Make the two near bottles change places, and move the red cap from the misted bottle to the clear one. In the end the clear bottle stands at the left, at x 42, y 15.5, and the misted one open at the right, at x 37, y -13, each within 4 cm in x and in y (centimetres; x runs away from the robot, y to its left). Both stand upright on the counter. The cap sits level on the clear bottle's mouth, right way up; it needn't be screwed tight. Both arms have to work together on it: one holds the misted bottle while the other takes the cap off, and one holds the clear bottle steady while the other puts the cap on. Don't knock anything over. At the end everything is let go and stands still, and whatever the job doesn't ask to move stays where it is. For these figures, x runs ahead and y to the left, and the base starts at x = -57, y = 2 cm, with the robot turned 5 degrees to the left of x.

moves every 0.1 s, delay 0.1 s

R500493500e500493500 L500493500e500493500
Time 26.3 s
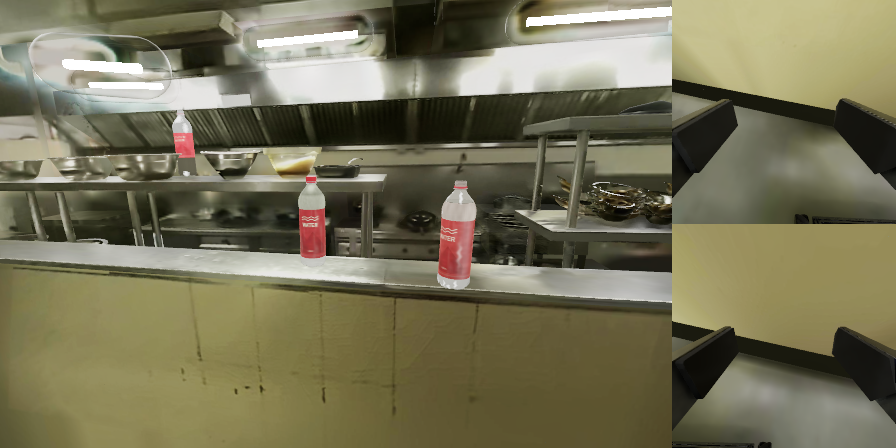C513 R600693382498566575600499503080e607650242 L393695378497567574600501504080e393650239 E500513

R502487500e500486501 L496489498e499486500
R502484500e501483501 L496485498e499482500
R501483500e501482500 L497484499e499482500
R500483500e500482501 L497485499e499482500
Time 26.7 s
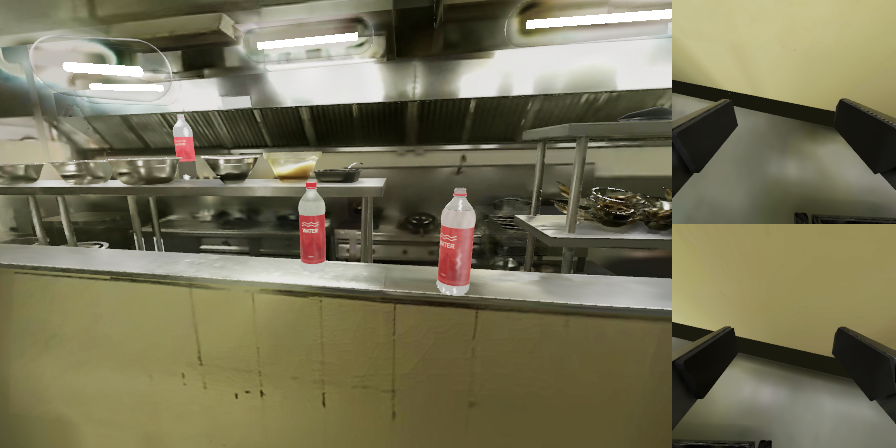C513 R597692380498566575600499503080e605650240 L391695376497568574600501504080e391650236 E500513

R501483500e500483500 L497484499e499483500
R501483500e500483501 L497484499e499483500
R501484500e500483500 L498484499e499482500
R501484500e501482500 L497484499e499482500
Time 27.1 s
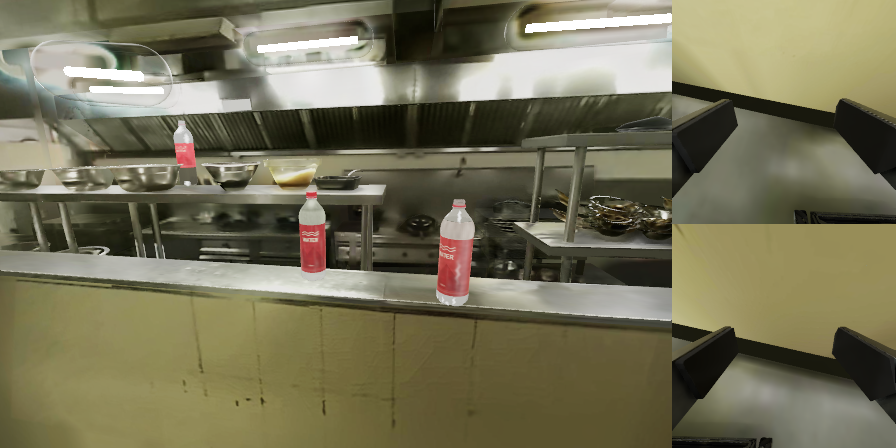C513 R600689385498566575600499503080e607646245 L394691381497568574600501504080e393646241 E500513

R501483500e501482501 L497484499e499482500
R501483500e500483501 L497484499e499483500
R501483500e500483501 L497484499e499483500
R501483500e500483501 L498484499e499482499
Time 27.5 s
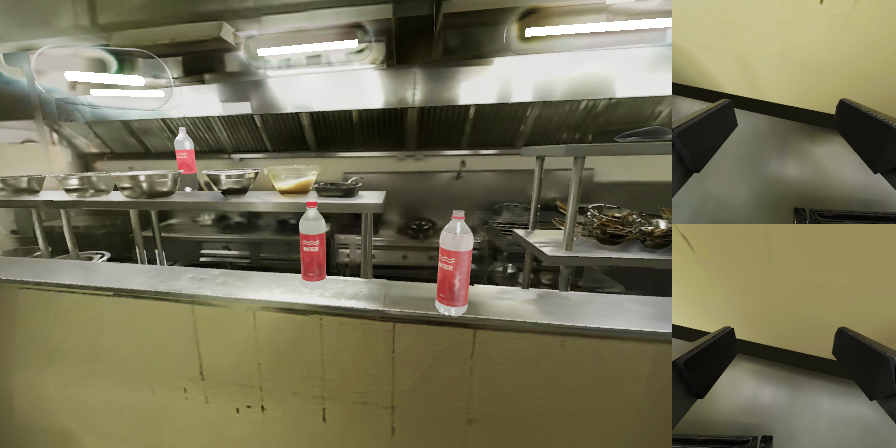C514 R600694381499566575600499502080e606652241 L394697379498567574600501503080e392652240 E500513

R501483500e500482501 L498484498e499482499
R501483500e501482501 L497484499e499482499
R501483500e501483501 L497485499e499483500
R501483500e500483501 L497484499e499483500
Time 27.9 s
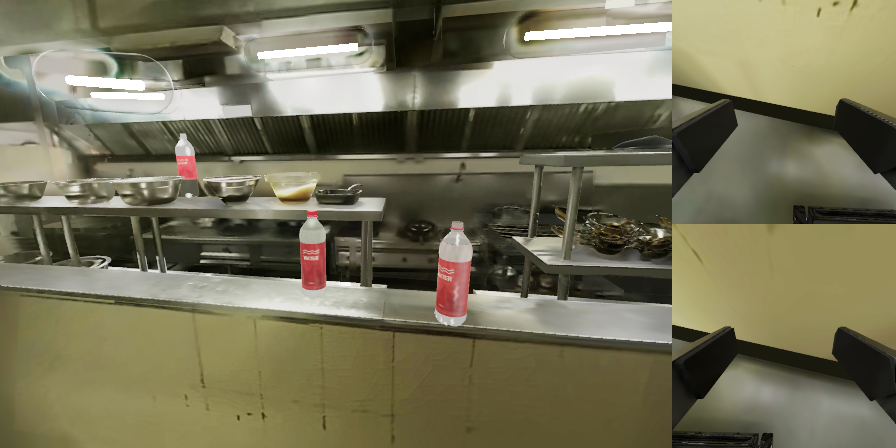C513 R600695383498566575600499503080e607653243 L394697379497567574600501504080e393653240 E500513

R501484500e500483501 L497484499e499482500
R501483500e500482501 L497484499e499482500
R501483500e500482501 L497484499e499482500
R501484500e500483501 L498485498e499483499
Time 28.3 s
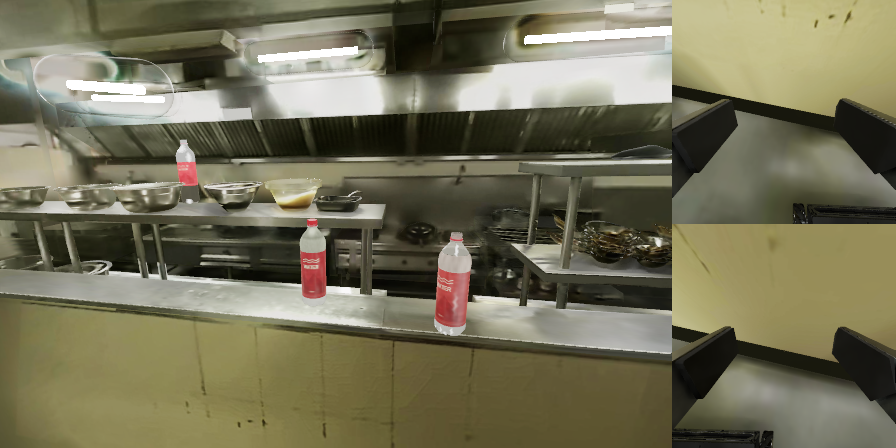C513 R600693382499566575600499503080e607651241 L393695378497567574600501503080e392651239 E500513

R501484500e501483501 L498485498e500483499
R501483500e501482501 L498483499e500482500
R501483500e500482501 L498483500e499482500
R501483500e500483501 L498484500e499483500
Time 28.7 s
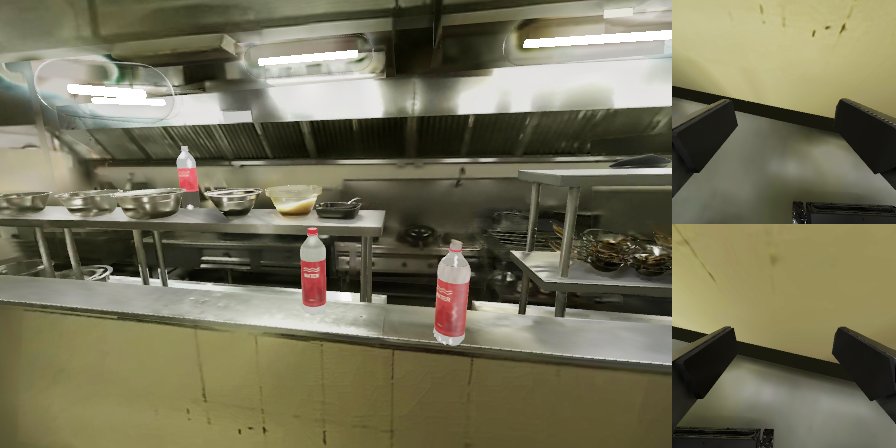C513 R599693381499566575600499502080e605651241 L393695379498567574600501503080e391651240 E500513

R501483500e500483501 L498484499e500483500
R501483500e500482501 L499483499e500482500
R501483500e501482501 L499483499e499482500
R501484500e501483501 L498484499e499483500
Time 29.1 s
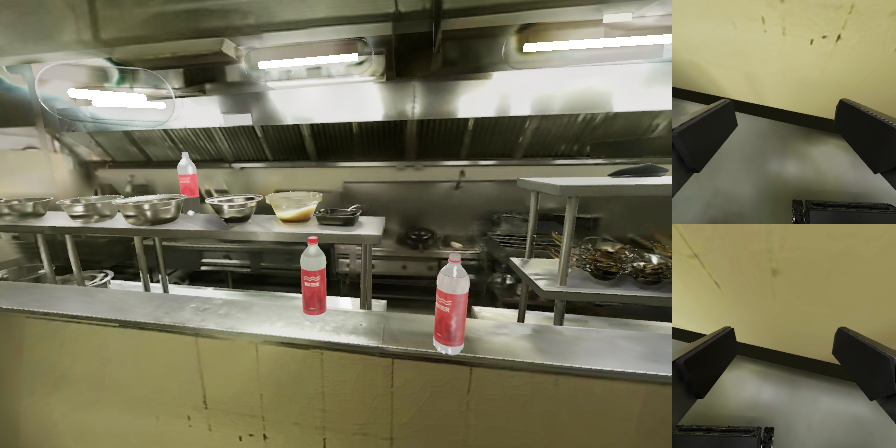C513 R598693384499566575600499502080e605651243 L392695381497567574600501503080e391651242 E500513

R500483500e500483500 L498484500e499483500
R500490500e500489501 L498490500e500489500
R501497500e500496501 L498497499e500496500
Re500499501 L498501499e499499500
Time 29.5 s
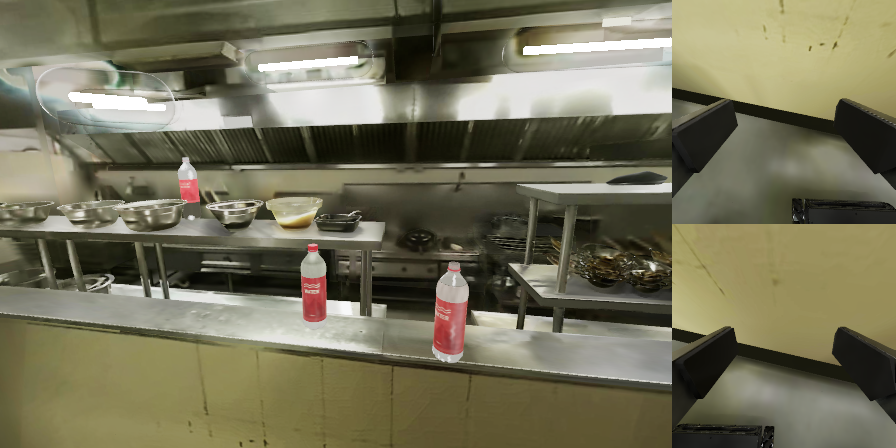C513 R601695383499566575600499503080e608653243 L395697380497567574600501503080e393653240 E500515

Re500499501 Le499499500
Re500499501 Le500499500
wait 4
E500590
E500590
E500543
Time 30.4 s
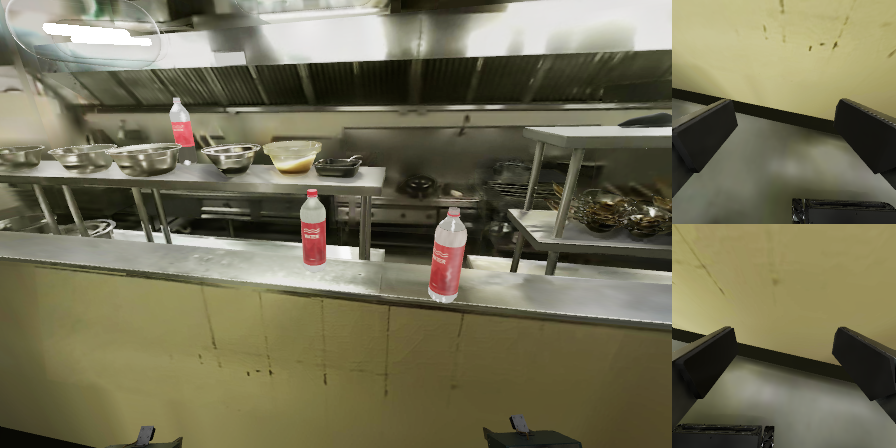C523 R602694379499566575600499502080e608652239 L395697377498567574600501503080e393653238 E500524

E500508
hold
hold
R497494501501500500500 L503494502500501500500
R495488501502501500500 L505488504501503499500
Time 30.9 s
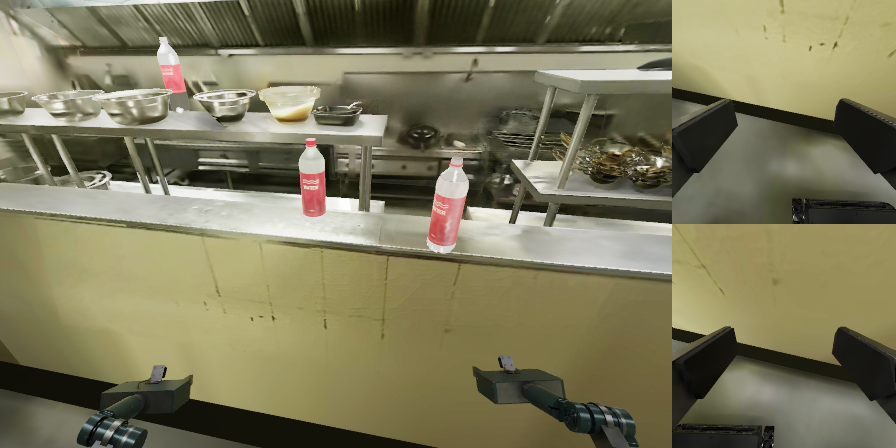C531 R602690383498566575600499504080e609648243 L395692378496568573600501505080e395648238 E500531

R491479501504502500500 L508477507503505499500
R487471502506502500500 L510470509503507499500
R483460502507502499500 L515459513504510498500
R480452502508503499500 L517451516505511498500
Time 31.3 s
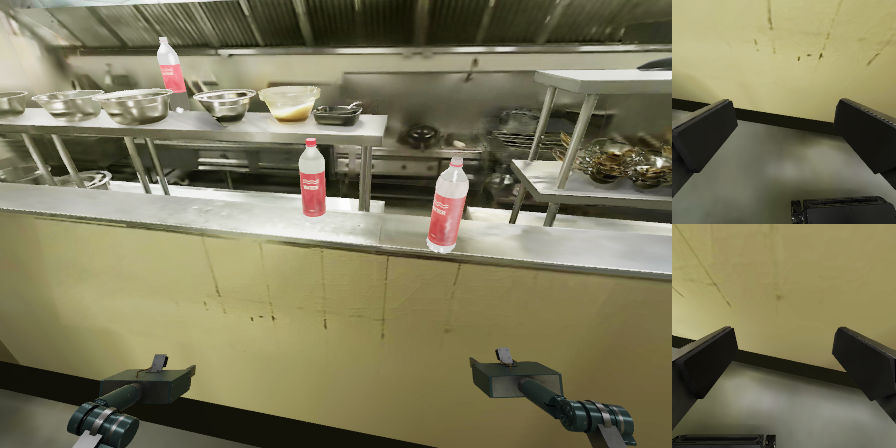C531 R597679384500561580600497501080e604648241 L399682381505565576600498496080e389647241 E500531

R478448503510503500500 L518446518505512498500
R476447503510503500500 L519445518505512498500
R476447503510503500500 L519443519506512498500
R476446503510503500500 L520444518505513497500
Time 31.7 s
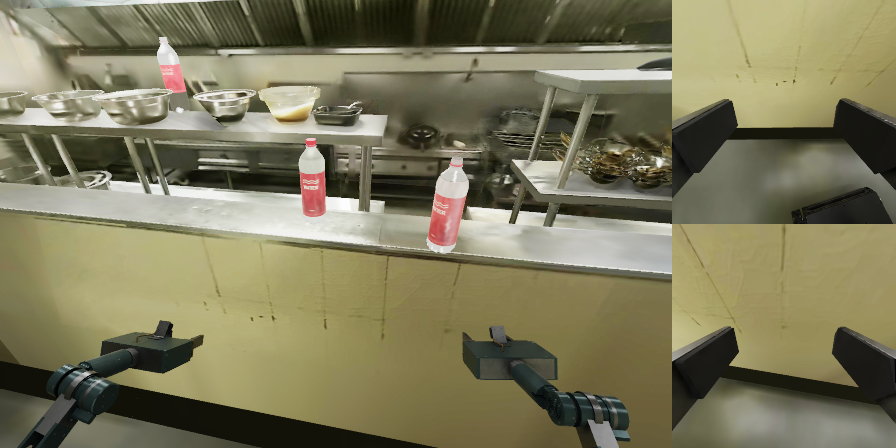C531 R589656385505548587600496496080e590647240 L408659388521559578597495477080e377643251 E500531

R476446503510504500500 L519444518505513498500
R476446503510503500500 L518443518506512498500
R476447501509503501500e409440489 L519442518505512497500
R478447501508505502500e450452492 L519443518505512498500
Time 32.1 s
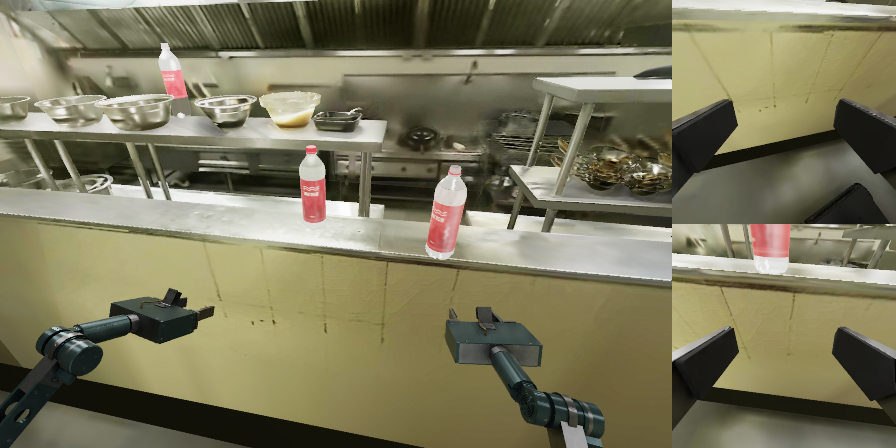C531 R574639384510533594599495491080e563642234 L414642393540551576590493458080e364637261 E500531

R477447502509504501500 L519442518506512498500
R475445502510502499500 L519443517505512497500
R476445502509503499500 L518443518505512498500
R476444503510503499500e505490508 L519443518505512498500
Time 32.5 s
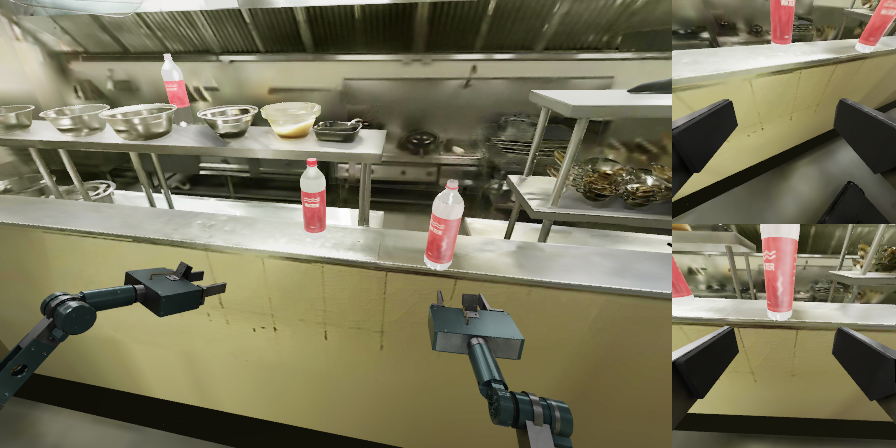C531 R568626386516520597599497485080e556637234 L425627400555544571581493441080e361628273 E500531

R476445503510502499500e507499514 L520442518505512497500
R477448503509502499500 L519443518506512497500
R481455503508502500500 L519443518506512497500
R484464502507502500500e505501517 L519443518505512497500
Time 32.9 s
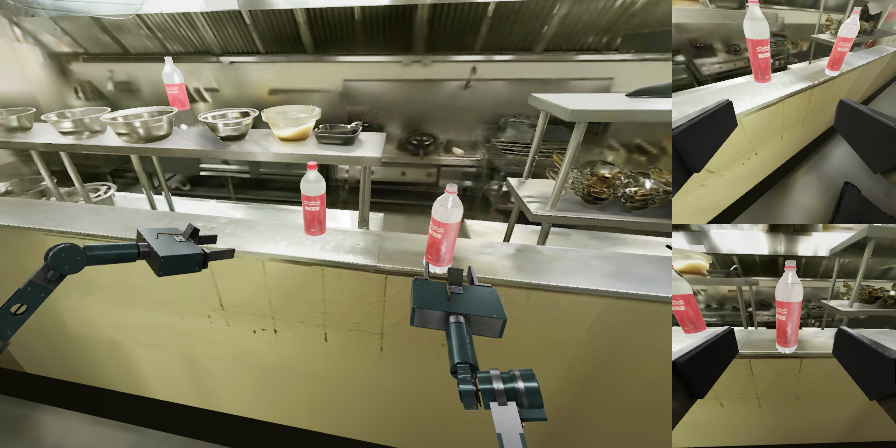C531 R554611387521506598598499479080e551641238 L429610409570536562567495426080e354621290 E500531

R489475501505501499500e510504515 L519444517505512497500
R492483501503500500500 L519445517505511497500
R496492501 L516453514504509498500
R499498500e521508512 L513461511504508498500
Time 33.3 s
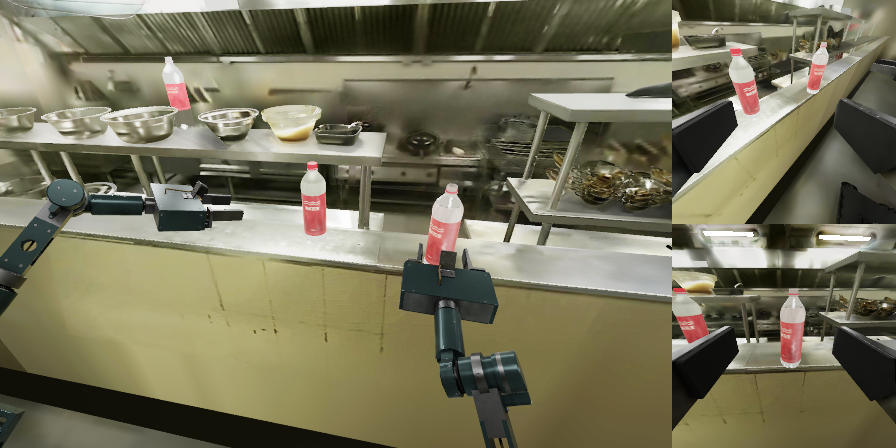C531 R550601387523500597597500477080e553642244 L438588416581530550553499415080e360608305 E500531

Re529511515 L509474508503505498500
R500497501 L506482506502503499500
R500498500 L503491503
Re507502503 L501497501
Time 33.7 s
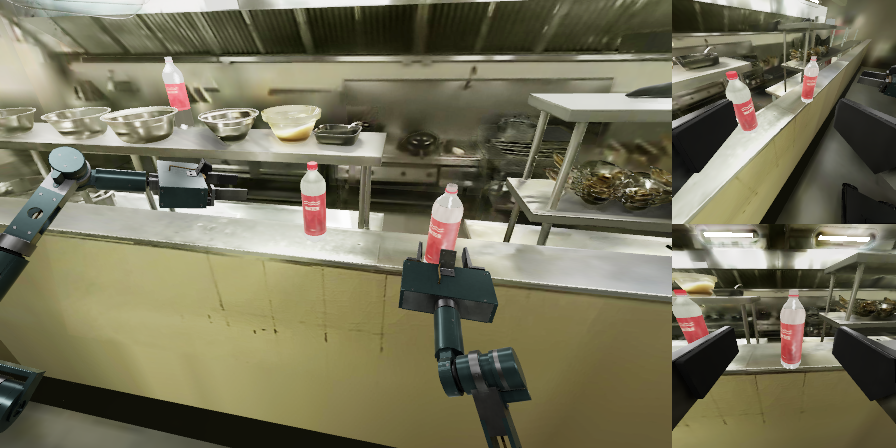C531 R550601388523500597597500477080e559645248 L441579419585527545546501411080e364600312 E500531

Re511503505
hold
hold
hold
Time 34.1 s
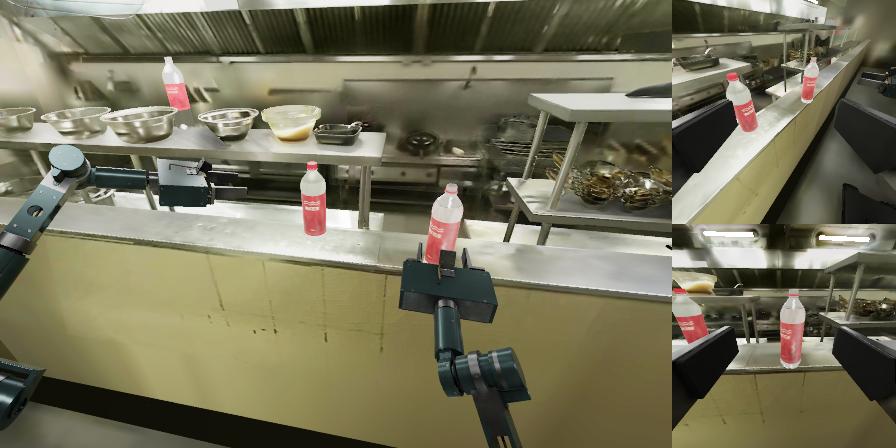C531 R550601387523500597597500477080e560645248 L441579419585527545546501411080e365600312 E500531

hold
hold
hold
hold
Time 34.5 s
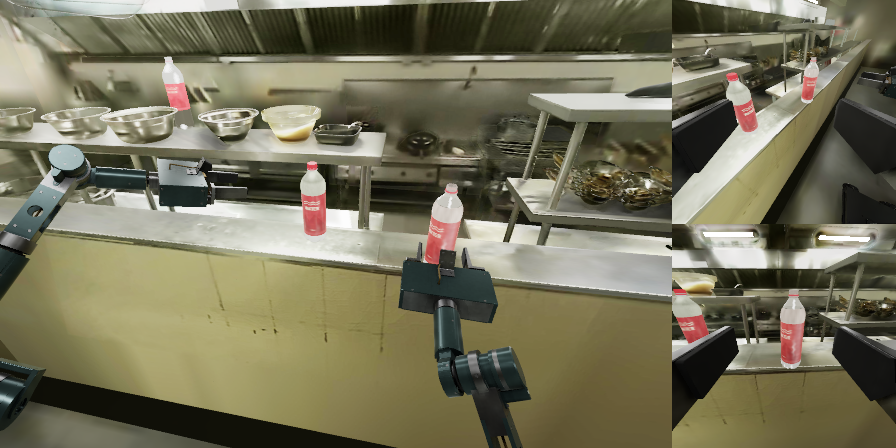C531 R550601387523500597597500477080e560645249 L441579419585527545546501411080e364600313 E500531

B504503497
B508505494
B512508492
B515510492
B516510490
B516510490
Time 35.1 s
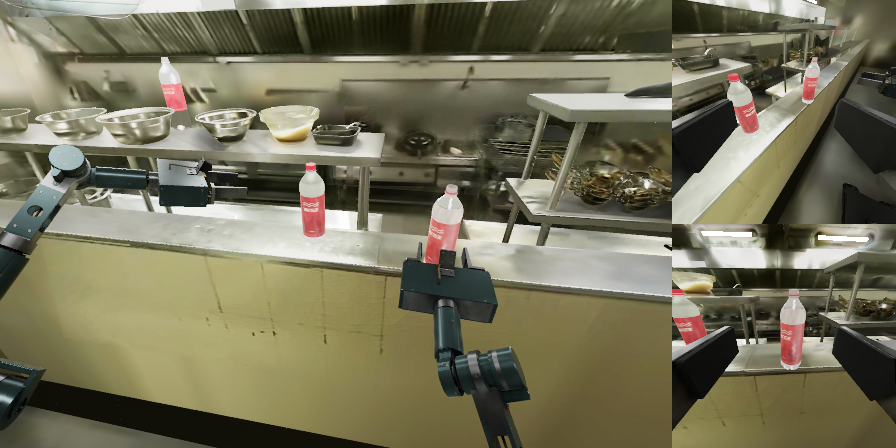C531 R555597384524500597597500476080e565641245 L447574416586527544545501411080e369596311 E500531

B516510490
B516510489
B516511489
B516511490
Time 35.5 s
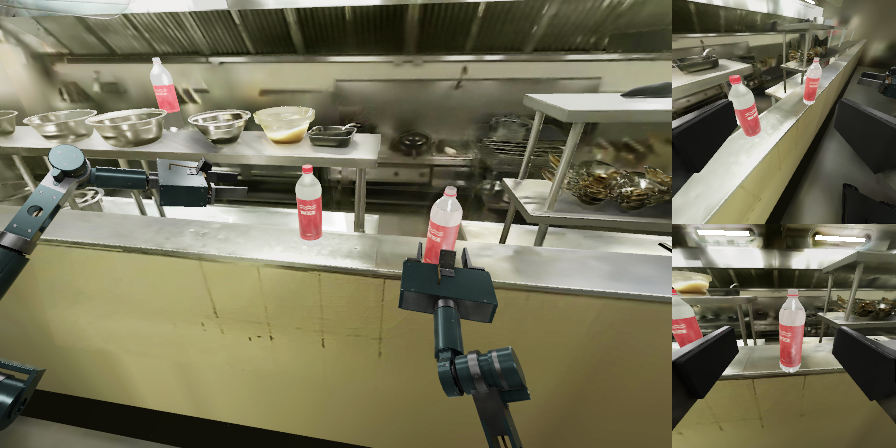C532 R554600385523500597597500477080e565644246 L445577416585527545546501411080e369599310 E500531

B515511490
B515511490
B515510490
B516510489
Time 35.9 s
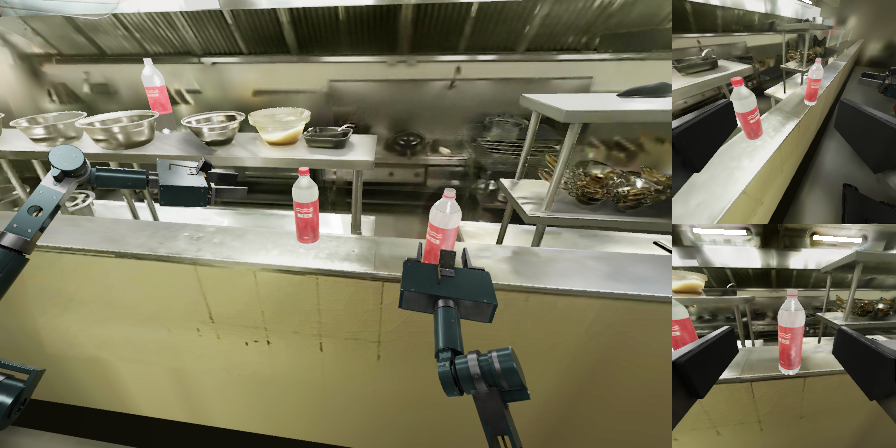C531 R557602387524500597597500476080e566646248 L449579420586527544545501411080e371600314 E500531

B516510489
B516511489
B516511490
B516511490
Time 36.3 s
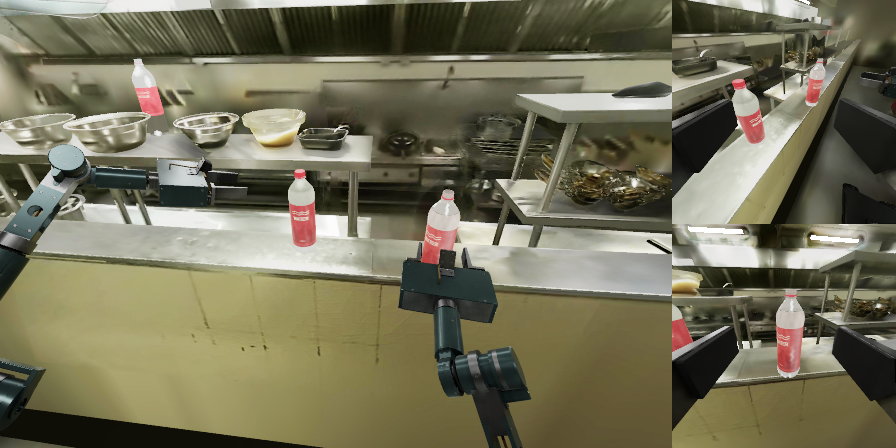C531 R554599385525500597597500475080e562643246 L446576419586527543545501410080e367597313 E500531

B516511490
B515510490
B515510489
B515510489
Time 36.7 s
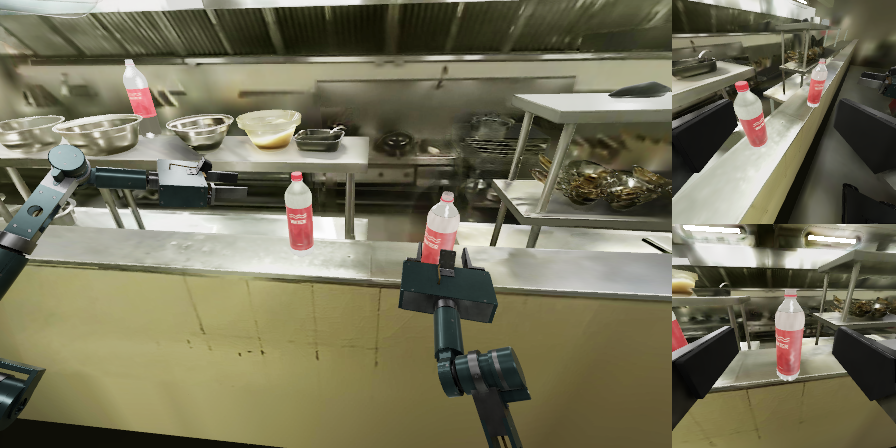C531 R557596384524500597597500477080e567640245 L448573416586527544546501411080e371594310 E500531

B516510490
B516511490
B516511490
B516511489
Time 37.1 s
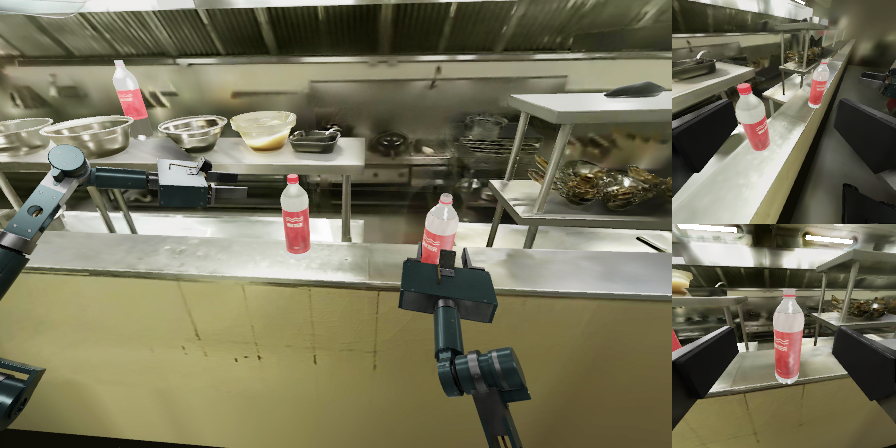C531 R555598385524500597597500476080e564643246 L447576418586527544545501411080e369597312 E500531

B516511489
B515510489
B515510489
B515510490
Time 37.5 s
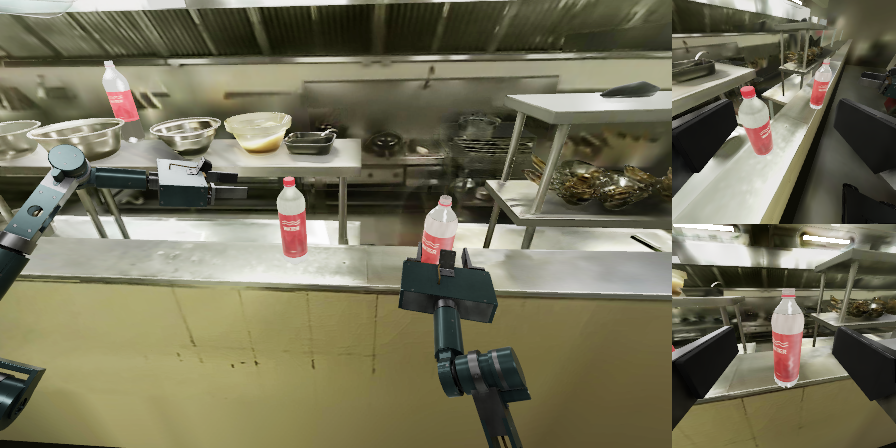C531 R553596386523500597597500477080e563640247 L444574418586527545546501411080e367595311 E500531

B516511490
B516511490
B516511490
B516511489
